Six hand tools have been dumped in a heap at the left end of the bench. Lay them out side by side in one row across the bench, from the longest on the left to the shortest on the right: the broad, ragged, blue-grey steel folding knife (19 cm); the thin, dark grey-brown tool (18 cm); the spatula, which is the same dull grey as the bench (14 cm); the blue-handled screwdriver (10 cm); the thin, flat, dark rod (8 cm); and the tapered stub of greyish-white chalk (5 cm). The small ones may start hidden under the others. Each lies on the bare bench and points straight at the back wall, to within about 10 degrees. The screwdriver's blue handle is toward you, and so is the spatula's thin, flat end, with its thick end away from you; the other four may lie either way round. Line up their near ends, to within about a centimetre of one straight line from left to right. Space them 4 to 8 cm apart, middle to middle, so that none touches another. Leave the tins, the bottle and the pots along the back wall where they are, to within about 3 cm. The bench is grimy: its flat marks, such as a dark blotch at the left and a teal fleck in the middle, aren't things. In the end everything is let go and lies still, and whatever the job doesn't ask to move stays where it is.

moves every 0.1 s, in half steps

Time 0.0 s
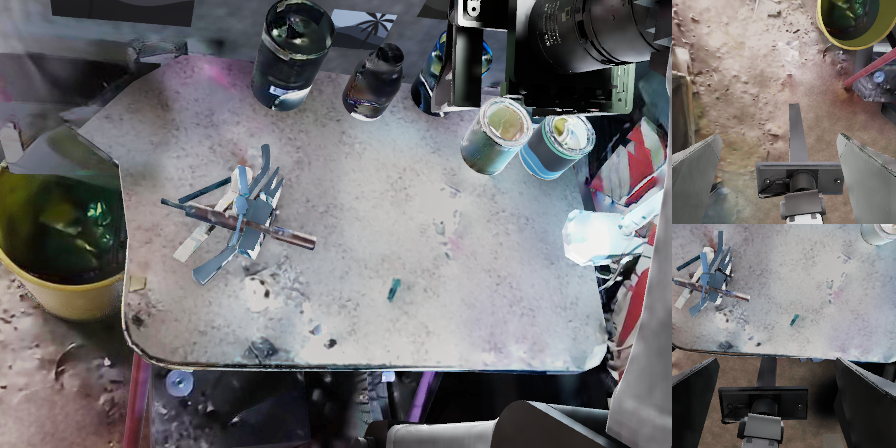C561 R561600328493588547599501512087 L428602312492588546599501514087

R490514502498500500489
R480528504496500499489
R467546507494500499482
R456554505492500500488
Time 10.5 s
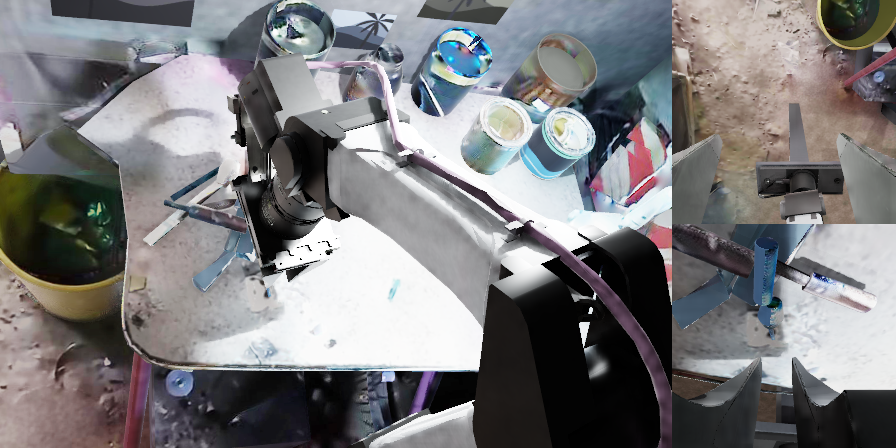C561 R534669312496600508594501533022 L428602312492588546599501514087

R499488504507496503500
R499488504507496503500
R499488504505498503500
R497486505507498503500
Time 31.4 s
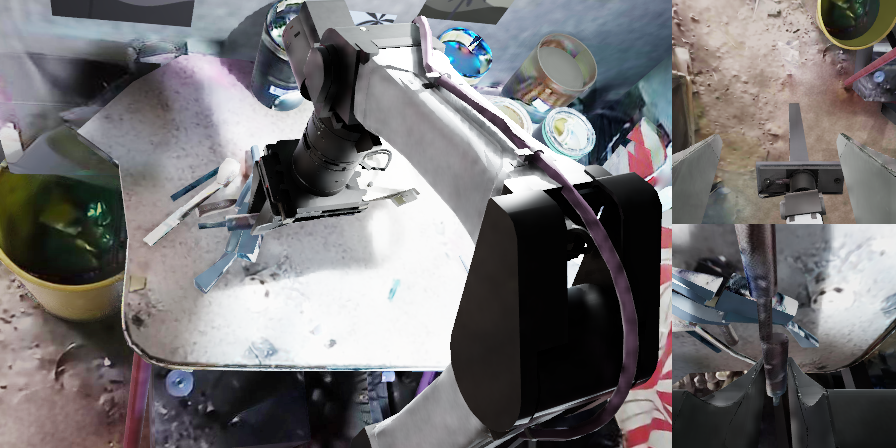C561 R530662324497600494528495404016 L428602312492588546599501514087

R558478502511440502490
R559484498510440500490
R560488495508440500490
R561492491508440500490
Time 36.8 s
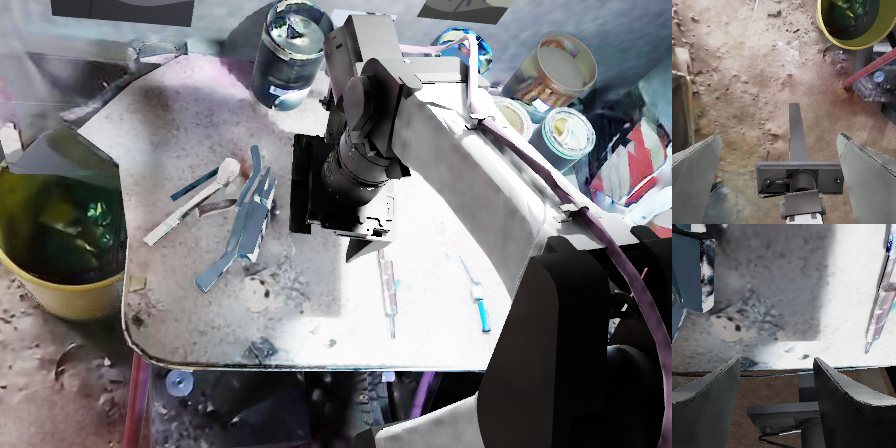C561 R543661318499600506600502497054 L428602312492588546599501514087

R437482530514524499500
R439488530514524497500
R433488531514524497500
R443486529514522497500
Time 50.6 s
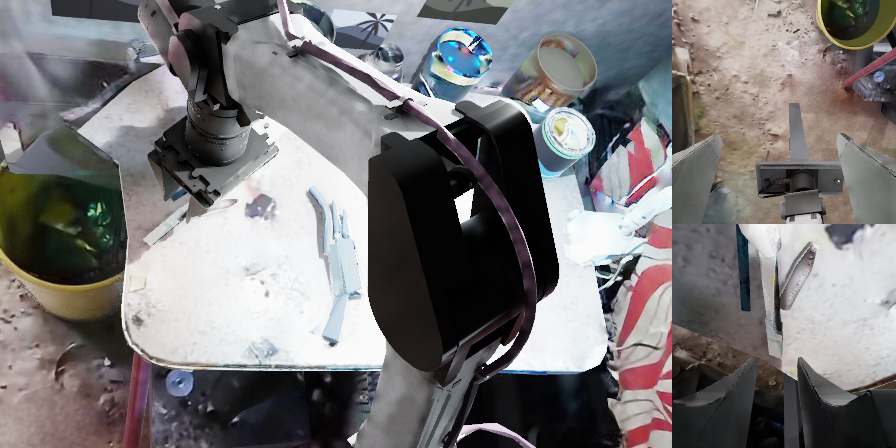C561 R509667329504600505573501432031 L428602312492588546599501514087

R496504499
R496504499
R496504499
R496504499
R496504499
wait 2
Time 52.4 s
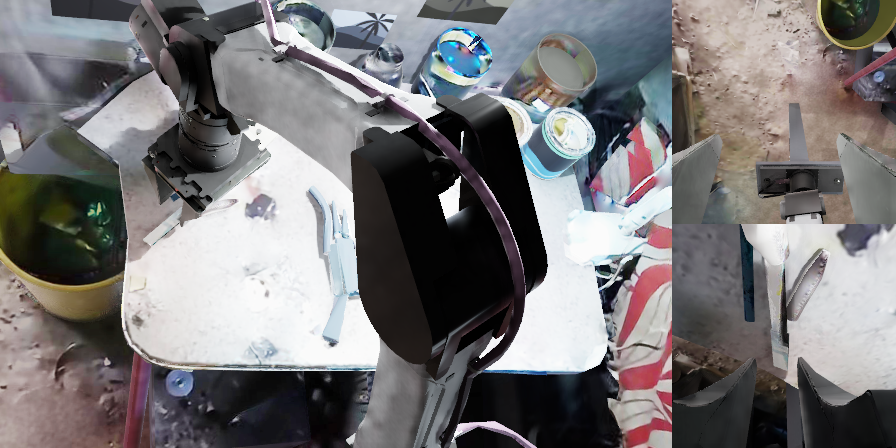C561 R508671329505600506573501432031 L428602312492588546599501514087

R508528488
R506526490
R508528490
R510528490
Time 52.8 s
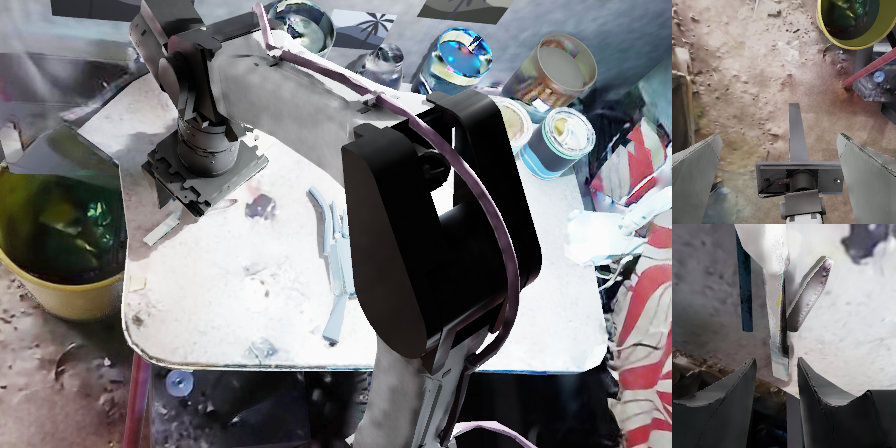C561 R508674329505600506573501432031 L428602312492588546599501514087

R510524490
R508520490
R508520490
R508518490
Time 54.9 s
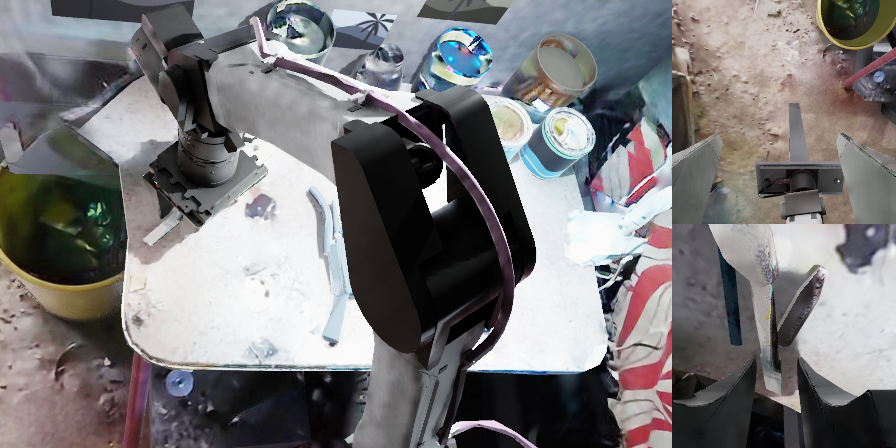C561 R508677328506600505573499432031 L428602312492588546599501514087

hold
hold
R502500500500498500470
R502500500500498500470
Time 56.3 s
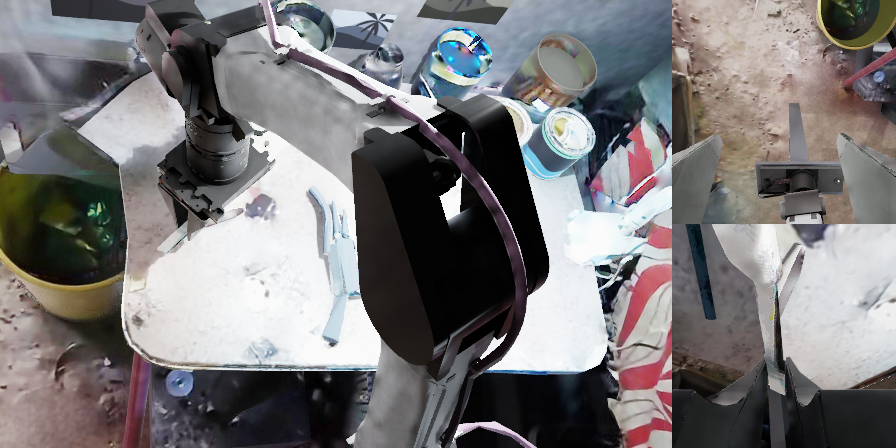C561 R512669325509600500575493434013 L428602312492588546599501514087

R559424516515476511490
R565446507510476508490
R576470492505472505490
R581482487503468503490
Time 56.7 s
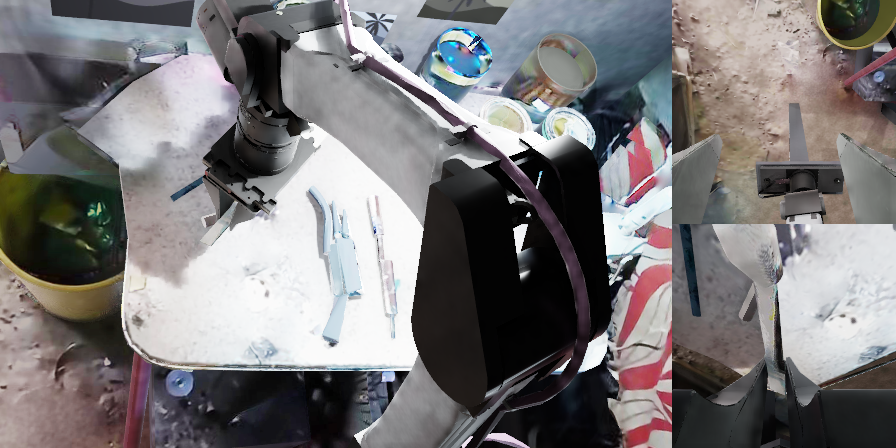C561 R523663325506600503581497441013 L428602312492588546599501514087

R587484485503466503490
R558480494505474505490
R556480492506472507490
R563484490506472507490
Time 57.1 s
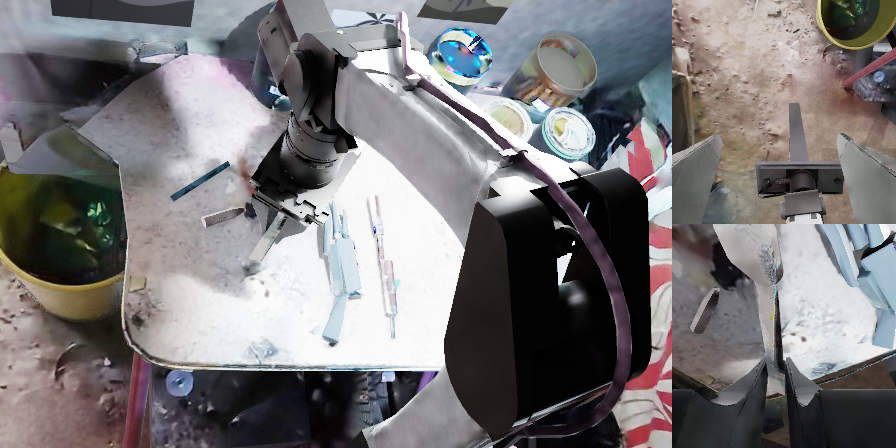C561 R534663323506600503587496451013 L428602312492588546599501514087

R581486487506470507490
R556484492506474507490
R556484492505472505490
R561486491506470507490
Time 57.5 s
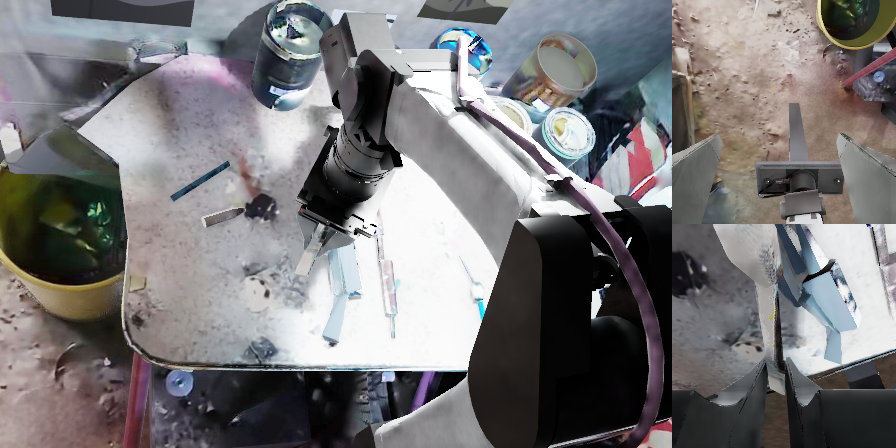C561 R545664320505600503592497460013 L428602312492588546599501514087

R579488487506468507490
R556486492506472507490
R554486493505470505490
R561490491505468505490
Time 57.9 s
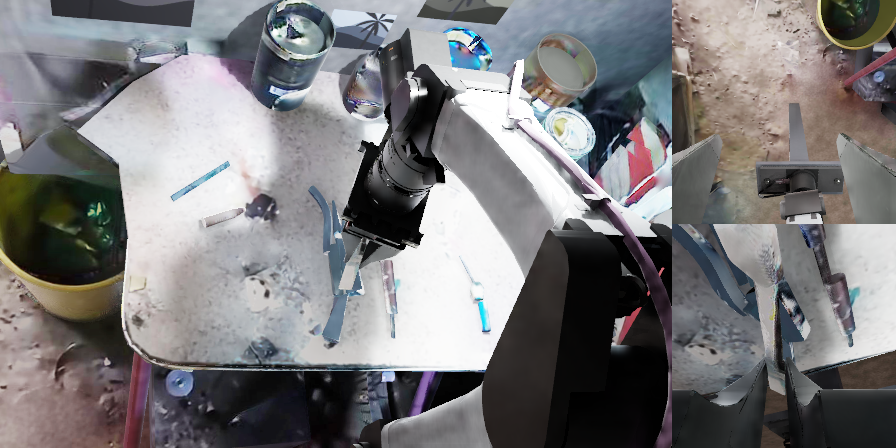C561 R556664318503600502595498470013 L428602312492588546599501514087

R579490487507468505490
R556488492508474507490
R554490493508470507490
R562492493508468507490
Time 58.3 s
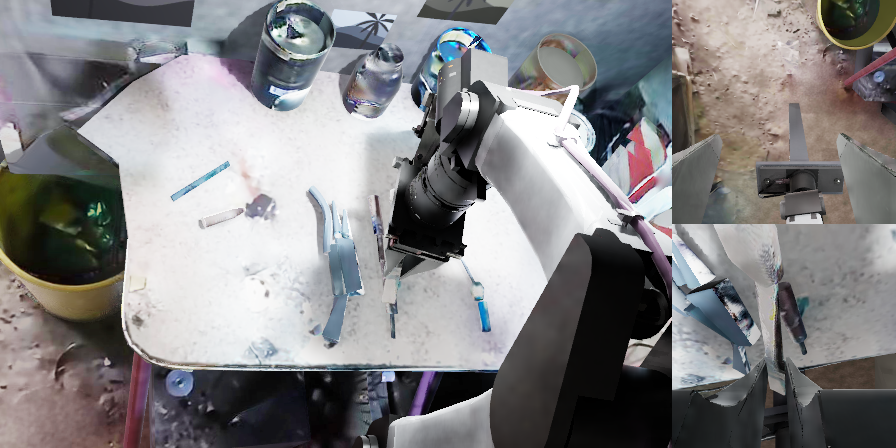C561 R567665316502600502598499480013 L428602312492588546599501514087

R574494490507466505490
R574502490509462504490
R564510492509462504490
R548510494507466505490
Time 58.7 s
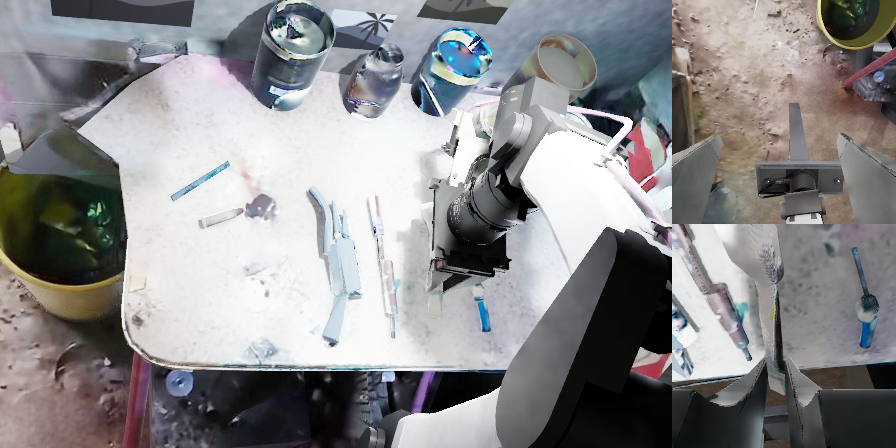C561 R580667314501600504600499493013 L428602312492588546599501514087

R530518498505472505490
R516524501503478505490
R507528496502484508490
R503522497502490508490
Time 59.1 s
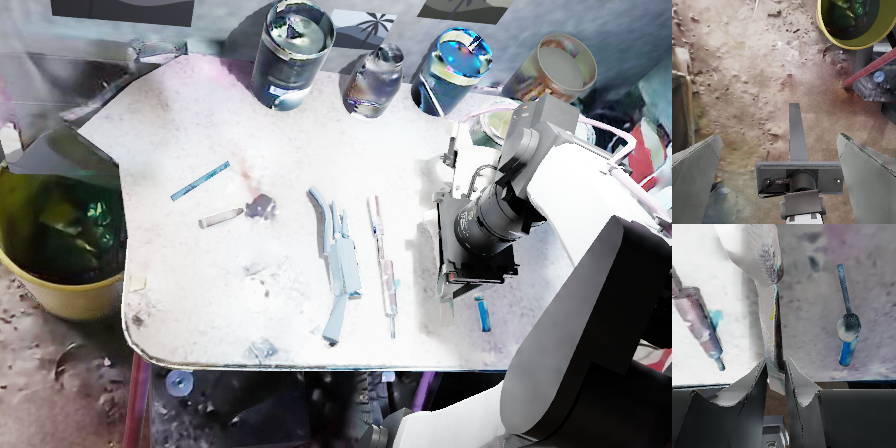C561 R583671313501600504600499503013 L428602312492588546599501514087

R502516500503494505490
R498516502503496505490
R496516501503496505490
R496516499501498506490
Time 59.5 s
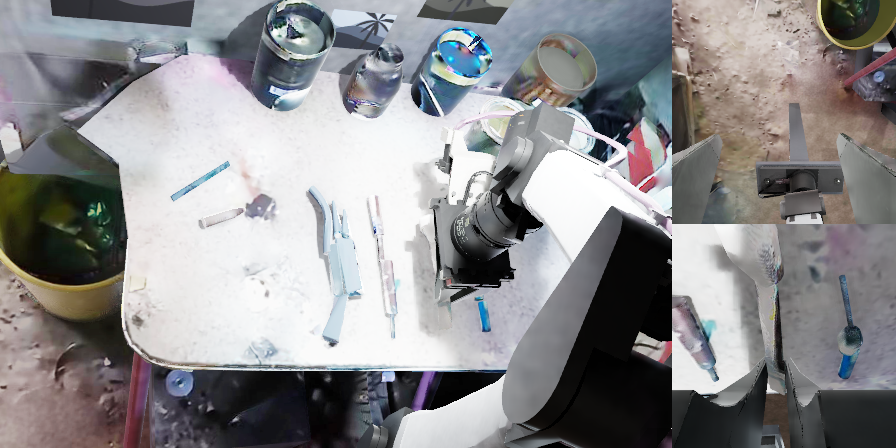C561 R584674313501600505600499504013 L428602312492588546599501514087

R496512499501498506490
R496510501503498505490
R497508503503498505490
R497504503503498505490
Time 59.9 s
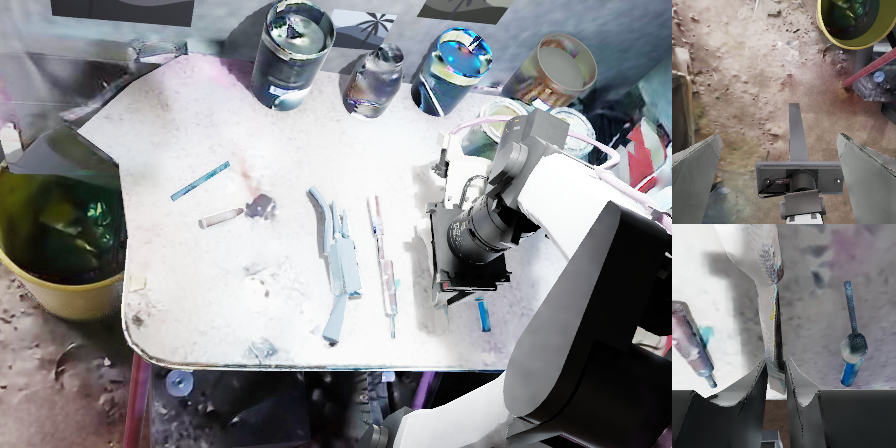C561 R584676313501600504600499505013 L428602312492588546599501514087

R497502503503500505490
R497500503503500505490
R497500503503500505490
R497500503503500505490
R497500503503500505490
R496500501503500505490
R496500501503500505490
R496498501503500505490
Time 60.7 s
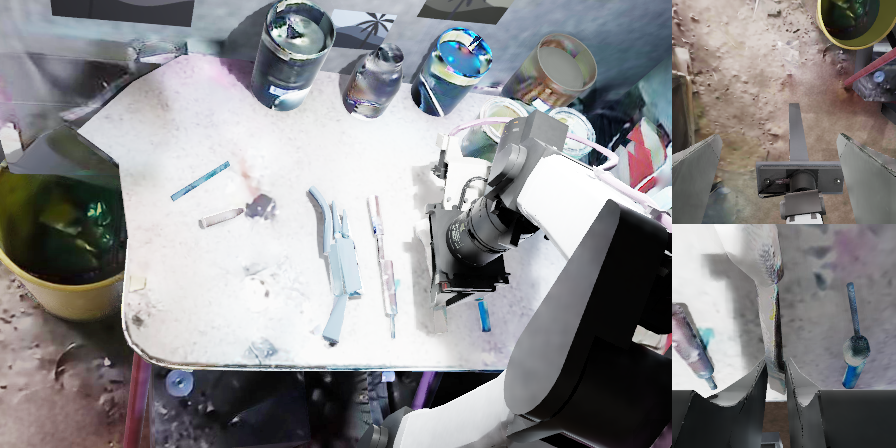C561 R583676313500600504600500505013 L428602312492588546599501514087

R498498502
R498498502
R498498502
R498498502
R499498504
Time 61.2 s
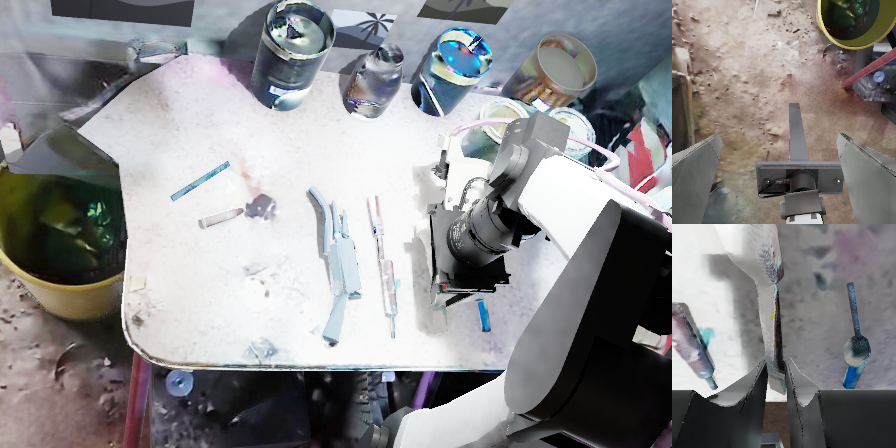C561 R583676313499600505600501504013 L428602312492588546599501514087

R498498502
R498498502
R498498502
R498496502
R498496502500498502518
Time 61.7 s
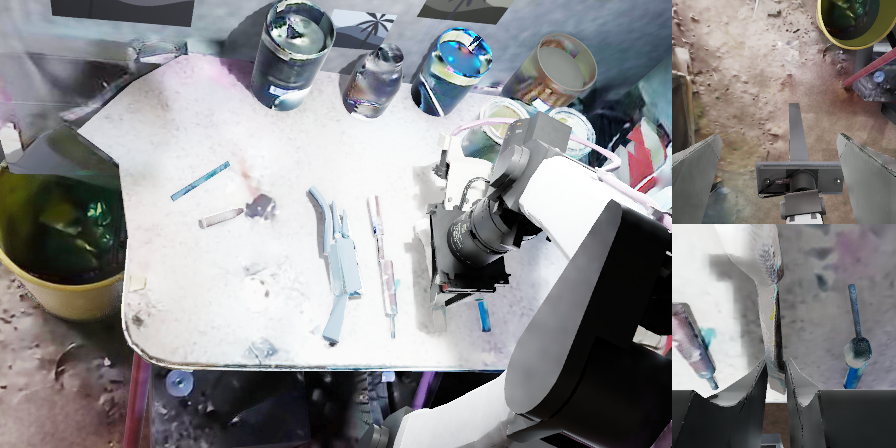C561 R583676313498600505600501505014 L428602312492588546599501514087

R500498502500498502518
R500496502502500502515
R500496502
hold
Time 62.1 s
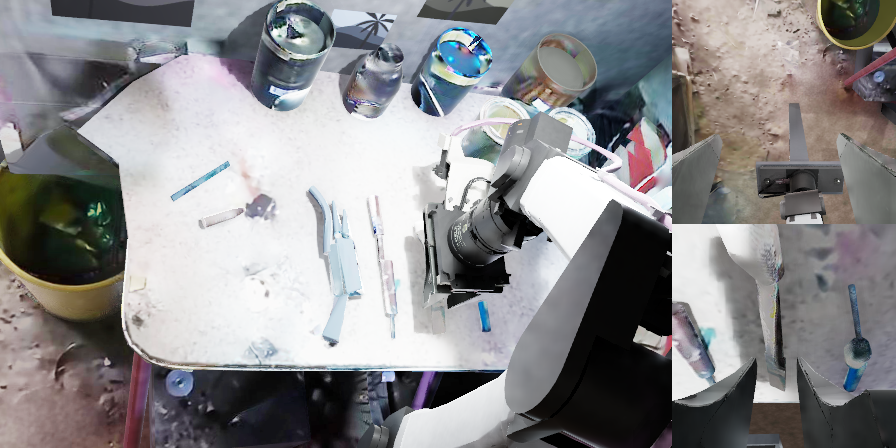C561 R583676313498600505600502505030 L428602312492588546599501514087

hold
R498484502500500500506
R498472502500500500506
R500444508502500500508
R502414520507500496505
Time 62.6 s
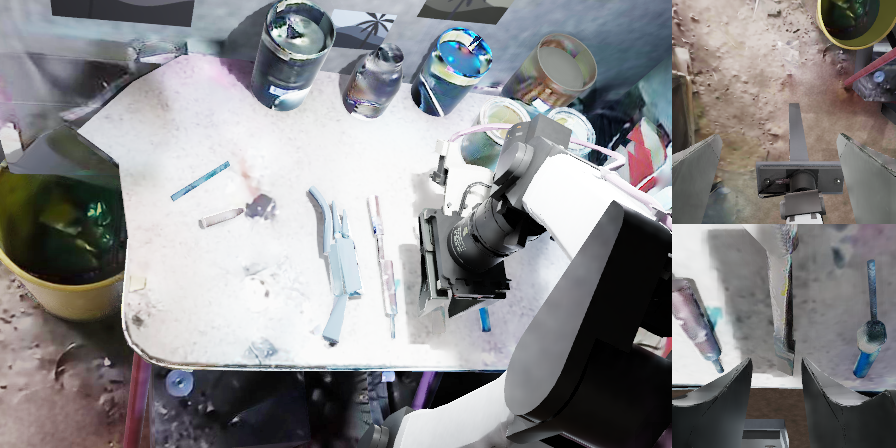C561 R582673310496600500600505505038 L428602312492588546599501514087

R485406542515508495500
R462416551515516493500
R435446551511524496500
R425466549507530496500
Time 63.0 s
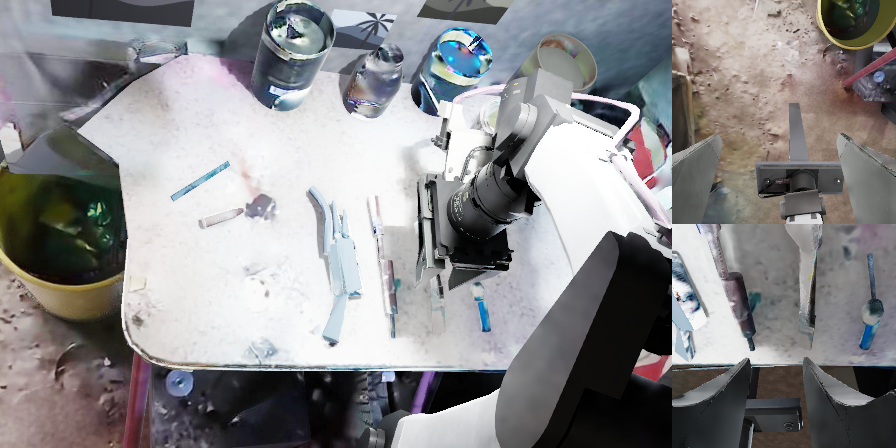C561 R575664315496600503600504501039 L428602312492588546599501514087

R420474546507536496500
R420478548505538495495
R420484546503540495495
R420488546501540496500
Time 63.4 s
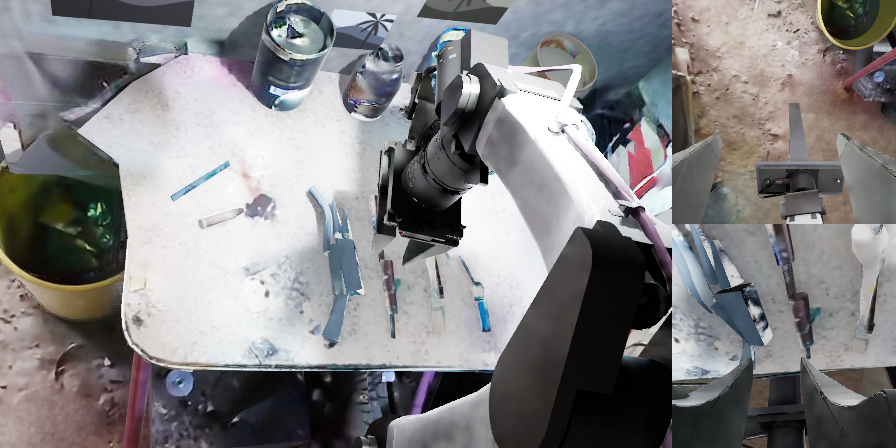C561 R562662320497600505599503488035 L428602312492588546599501514087

R444488535503532495500
R444488535503532495500
R437488538503534495500
R420488546503534495500
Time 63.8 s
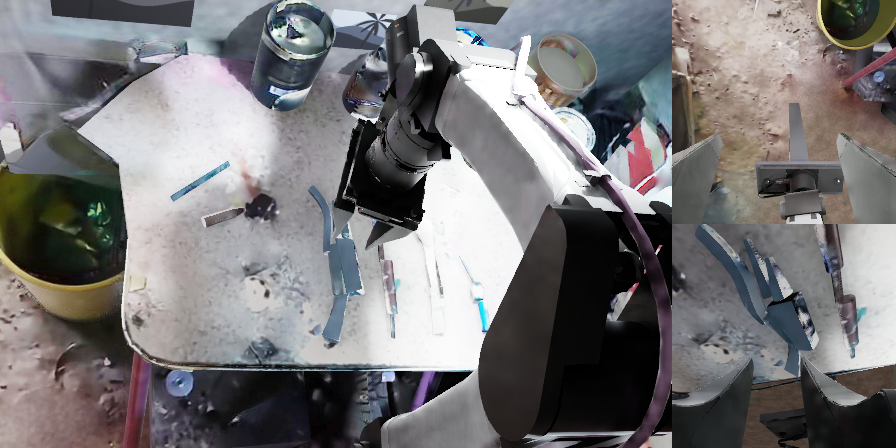C561 R552662324498600504597503475035 L428602312492588546599501514087

R442490535503528495500
R442490537505530495500
R435488539505532495500
R418488546505534495500
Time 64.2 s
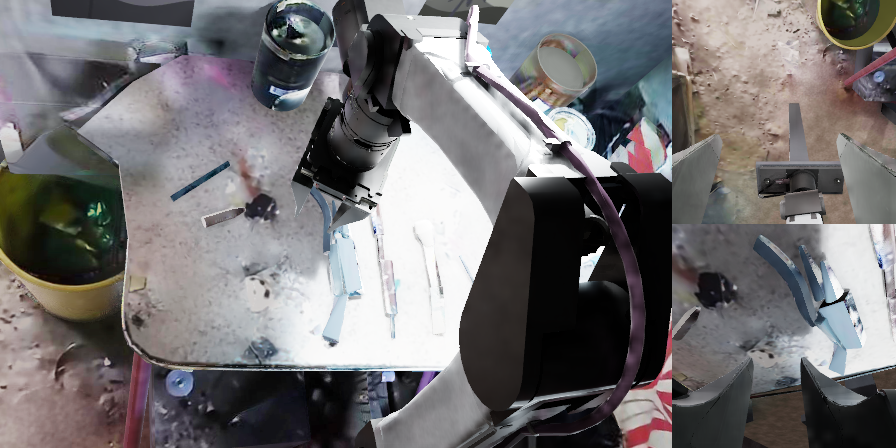C561 R541662329499600504593502463035 L428602312492588546599501514087

R440490535503528495500
R440492535503530495494
R435490539503532495494
R416490545505532495500
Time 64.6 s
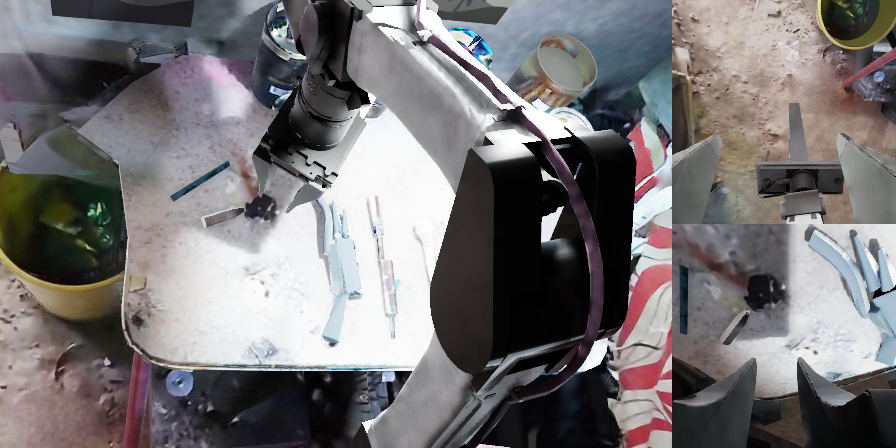C561 R531661333500600502588501452030 L428602312492588546599501514087

R438492536505526495500
R442496533505528495500
R446498534505530495500
R440500535507528494500
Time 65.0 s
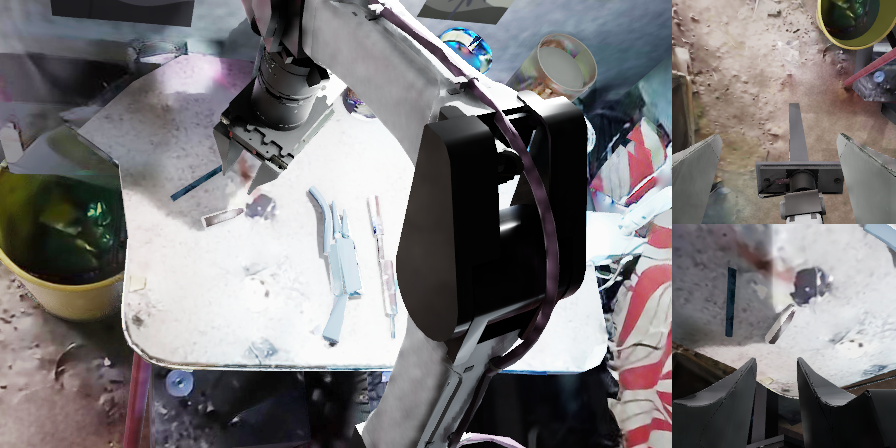C561 R522662337501600502581500442030 L428602312492588546599501514087

R447500528505524495500
R460506523505524495500
R472512522505524495500
R478516519505522495500
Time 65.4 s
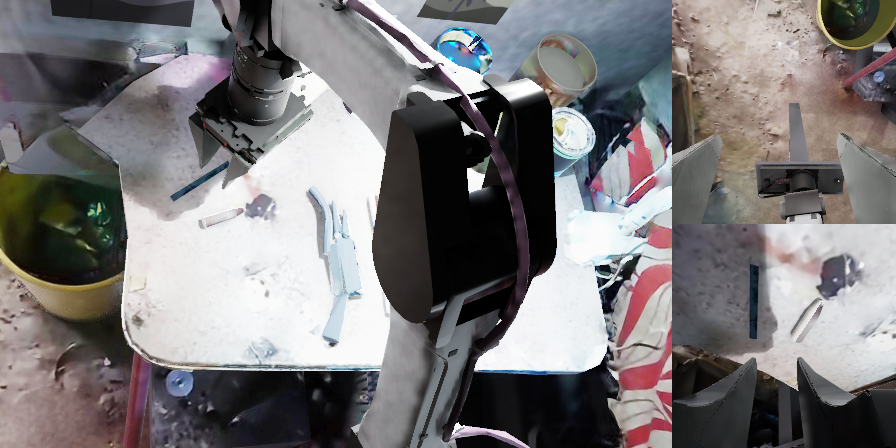C561 R517664338502600500575499433030 L428602312492588546599501514087

R479514519505520495500
R479510519507516496500
R483504518507512496500
R487508515507510496500
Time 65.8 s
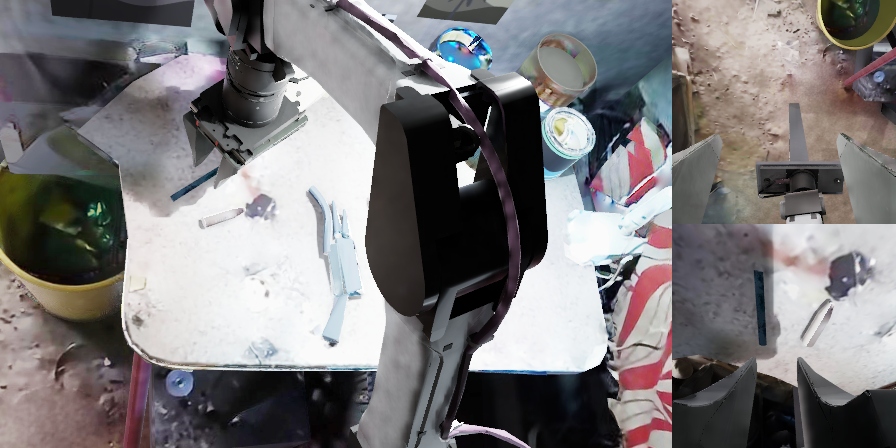C561 R515666340502600501569499428030 L428602312492588546599501514087

R490512512505510495500
R491518508503510495500
R495516503503508493500
R496514501501504494500
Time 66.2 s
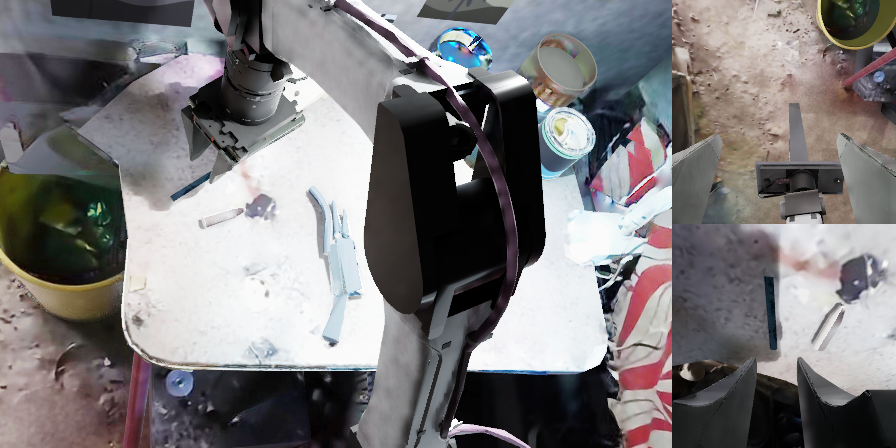C561 R514667341501600503566501425030 L428602312492588546599501514087

R498512498500502492500
R498512498501502494500
R498510498501500494500
R498510498501500494500
R498510498501500494500
R498510498501500494500
R497510497501500494500
R498510498501500494500
R500510498501500494500
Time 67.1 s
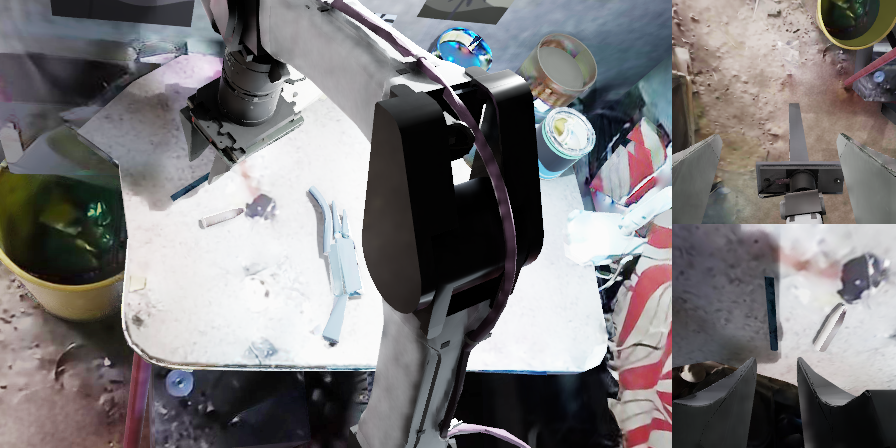C561 R514667341502600503566501425030 L428602312492588546599501514087

R500508498501500494500
R500508498501500494500
R500508498
R500508498
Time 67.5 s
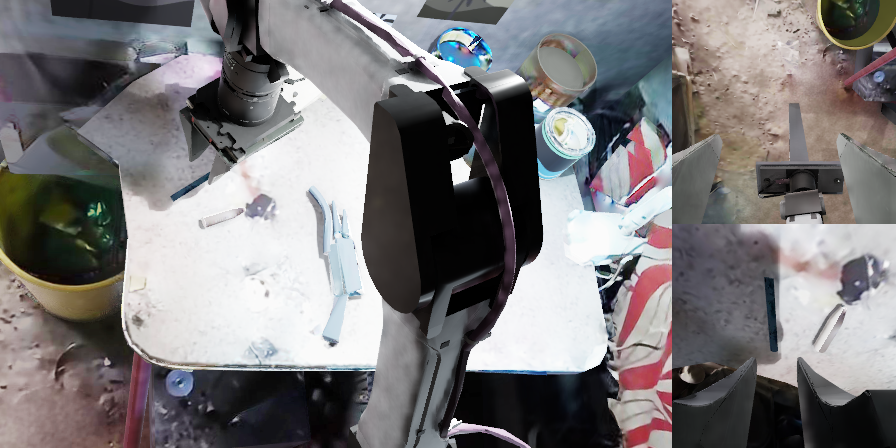C561 R514667341502600503566501425030 L428602312492588546599501514087

R500508498
R500506498
hold
hold
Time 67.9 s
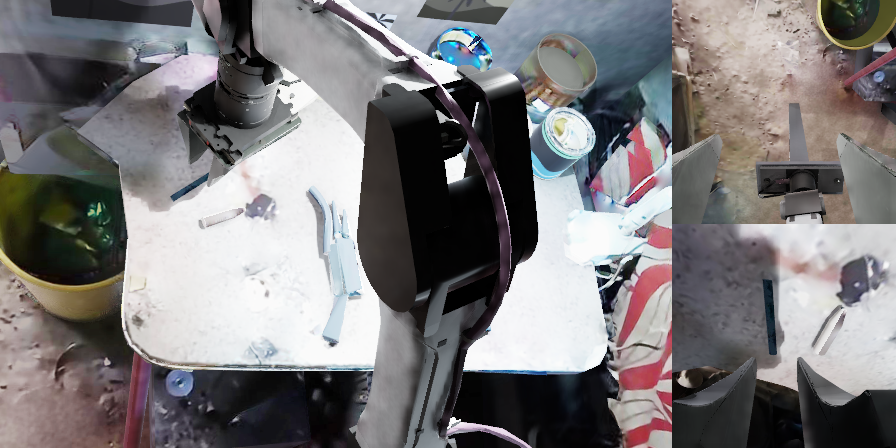C561 R514668341504600503566499425030 L428602312492588546599501514087

hold
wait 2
R498502498502500498500
R498502498505500495500
R498508500512500487500
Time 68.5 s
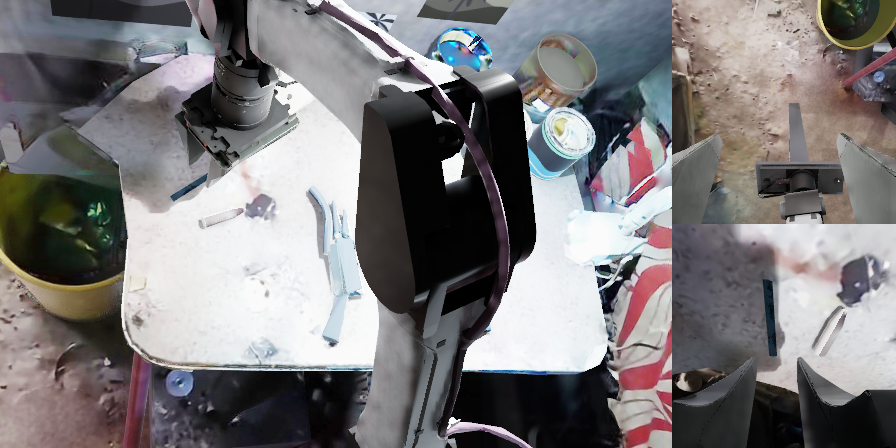C561 R514669341506600505566499425030 L428602312492588546599501514087

R500512502518500480500
R505518505519502482500
R510518508515502484500
R515514511512504489500
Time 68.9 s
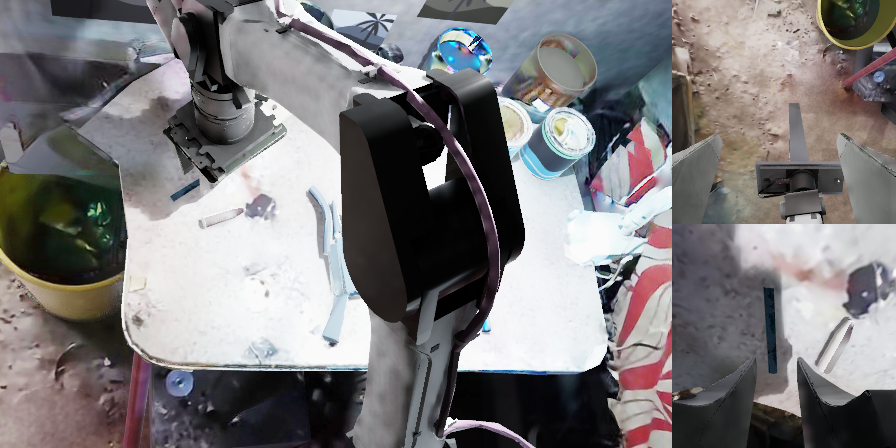C561 R513673341515598512567499426030 L428602312492588546599501514087

R513512512509502492500
R510514506505502495500
R507514505
R507518503
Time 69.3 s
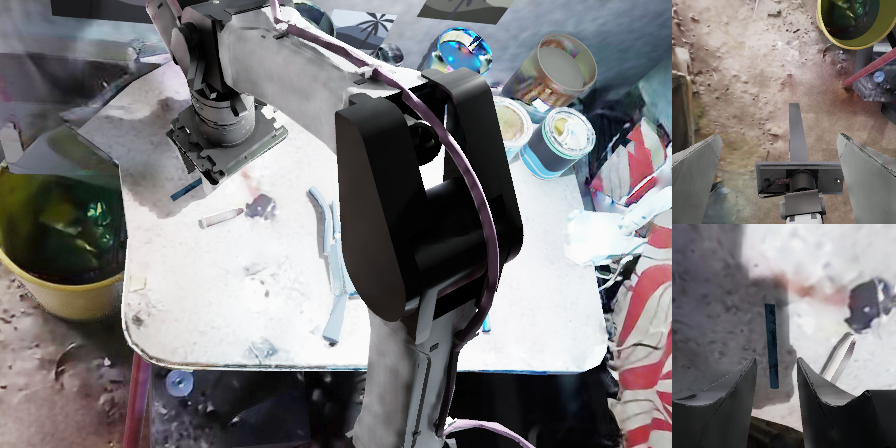C561 R514675342517597515566500425030 L428602312492588546599501514087

R505514503
R505510503
R505508503
R505506503
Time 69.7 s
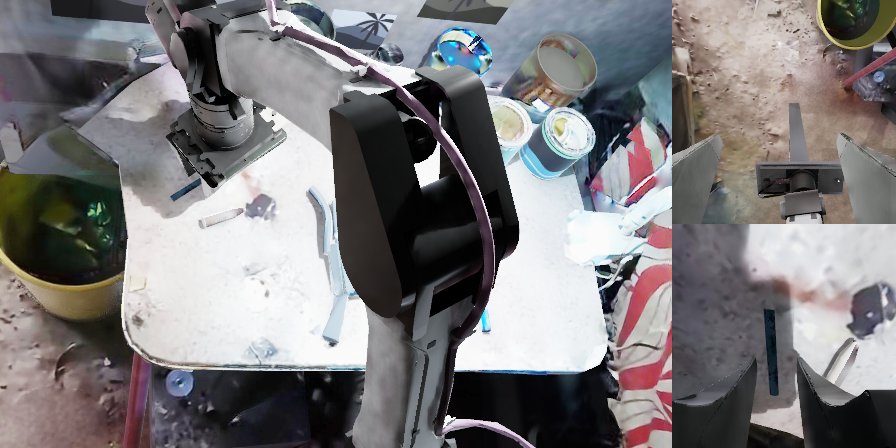C561 R514676342517597514566499425030 L428602312492588546599501514087

R505506503
R505506503
R505506503
R505506503
R505506503
R504506501
R504506501
R506506501
R506506501
R506506501
R506506501
R506504501
R506506501500500500471
R506506501500500500471
R509504496498500498488
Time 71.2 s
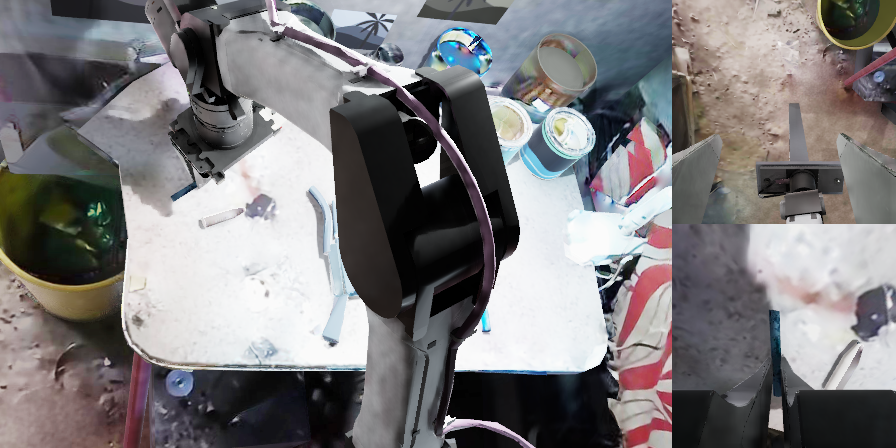C561 R514677342517597516567501425006 L428602312492588546599501514087

R507504496498500498495
R507502496498500498495
R507504496498500498495
R508496498
R507488496
R508462498
R506436501
R512412508505496503495
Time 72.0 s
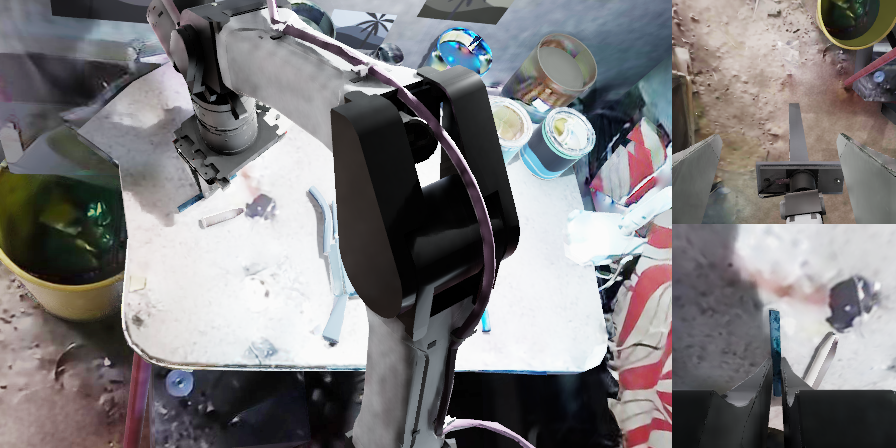C561 R516675339520597510567494426006 L428602312492588546599501514087

R515392521512492508495
R540398514514484509495
R562410513514478509495
R568434502510476508495
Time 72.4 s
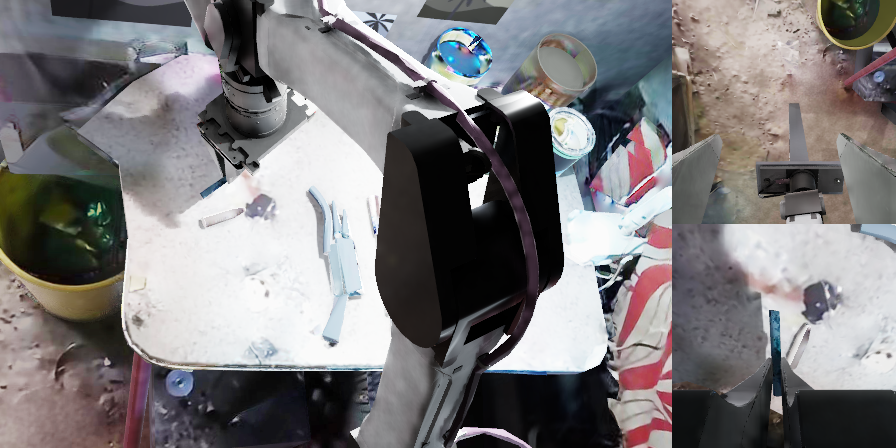C561 R522665339518597514570497429006 L428602312492588546599501514087

R575460486505472505495
R577474479503470503495
R583474478501468504495
R557470488503474505495
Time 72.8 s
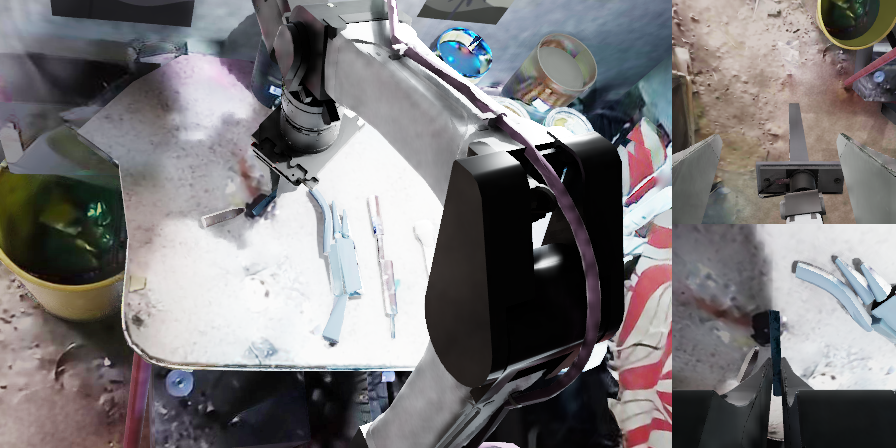C561 R536664336517598515577496437006 L428602312492588546599501514087

R555472488503472505495
R562476483506470507495
R579478479503470505495
R556474486505474505495
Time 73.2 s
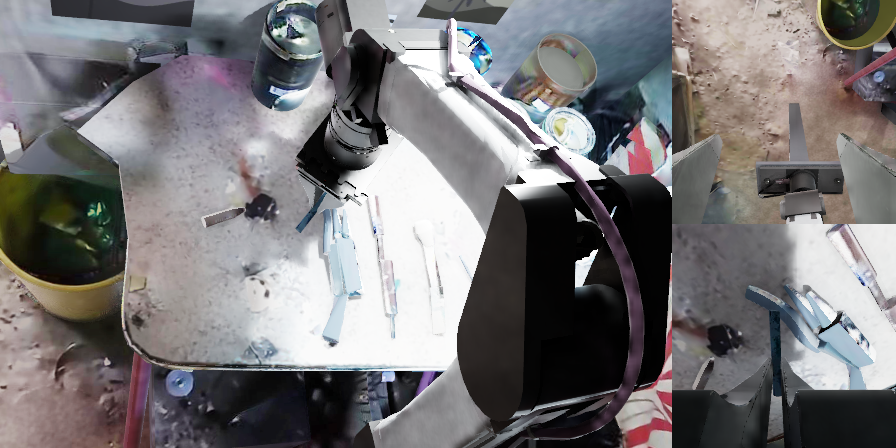C561 R547664333514598516583497445006 L428602312492588546599501514087

R553476489505472505495
R560478485506470507495
R579478479505470505495
R554476486505474505495
